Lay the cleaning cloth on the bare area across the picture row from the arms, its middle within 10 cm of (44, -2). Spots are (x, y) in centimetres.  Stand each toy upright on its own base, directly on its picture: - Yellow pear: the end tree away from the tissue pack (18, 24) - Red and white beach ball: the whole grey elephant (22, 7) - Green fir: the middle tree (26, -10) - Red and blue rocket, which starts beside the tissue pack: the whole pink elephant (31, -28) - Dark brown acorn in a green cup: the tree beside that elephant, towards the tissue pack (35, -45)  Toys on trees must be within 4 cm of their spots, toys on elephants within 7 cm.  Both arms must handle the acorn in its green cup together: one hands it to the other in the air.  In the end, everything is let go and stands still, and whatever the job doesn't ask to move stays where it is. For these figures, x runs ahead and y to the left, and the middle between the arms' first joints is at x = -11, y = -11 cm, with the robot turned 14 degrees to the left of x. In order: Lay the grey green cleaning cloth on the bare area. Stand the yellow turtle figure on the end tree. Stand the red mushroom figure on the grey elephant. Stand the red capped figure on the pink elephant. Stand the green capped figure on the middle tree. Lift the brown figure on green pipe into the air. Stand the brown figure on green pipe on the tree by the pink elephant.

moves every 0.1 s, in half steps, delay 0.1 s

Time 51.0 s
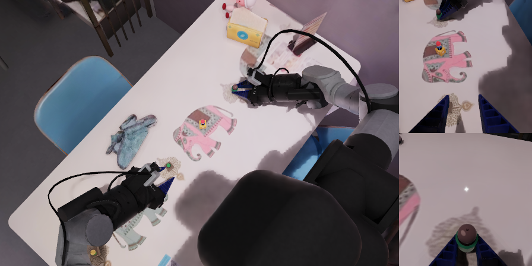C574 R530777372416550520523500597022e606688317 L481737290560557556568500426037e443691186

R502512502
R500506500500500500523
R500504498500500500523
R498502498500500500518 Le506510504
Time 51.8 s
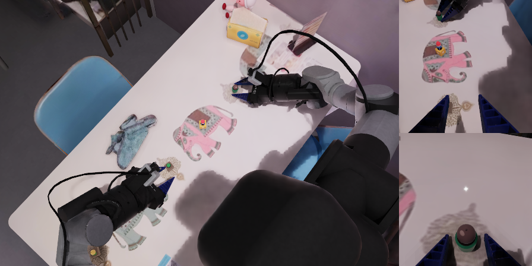C574 R531779373416550521524500597043e605689317 L481737290560557556568500426037e443692186

hold
R516488493
R532476490
R546466492
R546462490
R544456492
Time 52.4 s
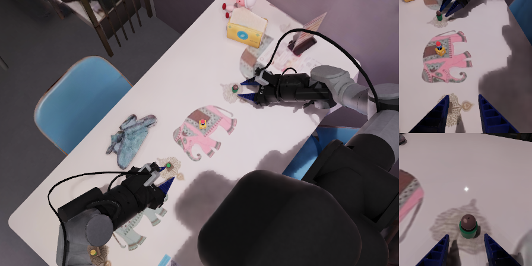C574 R537774371416550520524500597043e611684316 L481737290560557556568500426037e443692186

R538452492
R532446492
R528444493
R524450495
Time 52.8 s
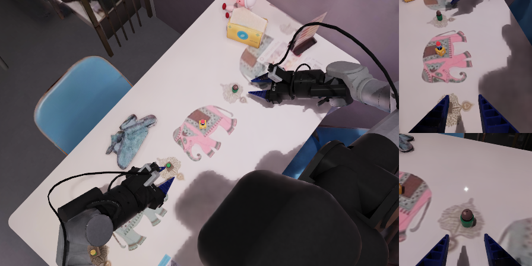C574 R544763369416550521524500597043e619674314 L481737290560557556568500426037e443692186

R520458495
R512478495
R504492498
hold
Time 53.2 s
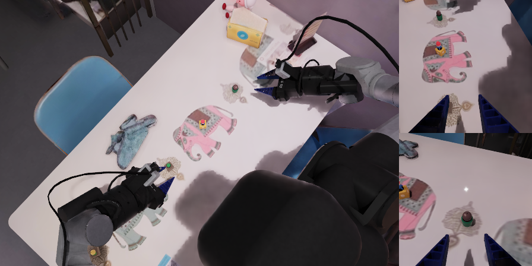C574 R547757368416550520524500597043e622667313 L481737290560557556568500426037e443692186

hold
hold
hold
hold
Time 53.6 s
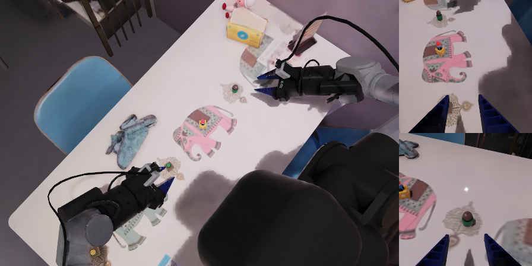C574 R547757368416550520524500597043e622667313 L481737290560557556568500426037e443692186

hold
hold
hold
hold
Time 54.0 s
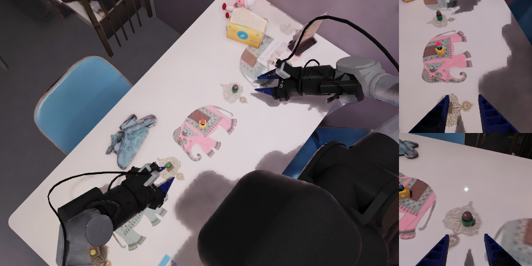C574 R547756368416550520524500597043e622667313 L481737290560557556568500426037e443692186

hold
hold
hold
hold
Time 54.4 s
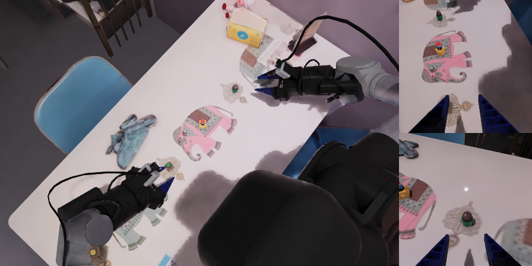C574 R547756368416550520524500597043e622667313 L481737290560557556568500426037e443692186

done
